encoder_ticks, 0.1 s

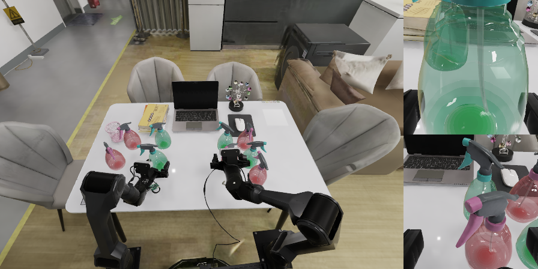R joints 44 84 -41 82 -45 -55, 351 -137 178, 91 -2 -42, 0 -100 4, 89. L joints -11 117 -30 12 -63 -16, 398 190 73, 92 -30 -27, -28 -95 12, 84. Camera -115 0 864, 66 -3 -75, -5 -100 0
2544,3009,1584,2978,1541,1424,89,1920,3378,1704,2189,1330,1866,84

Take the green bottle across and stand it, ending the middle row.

2486,2952,1601,2928,1821,1359,90,1875,3313,1730,2216,1361,1849,66
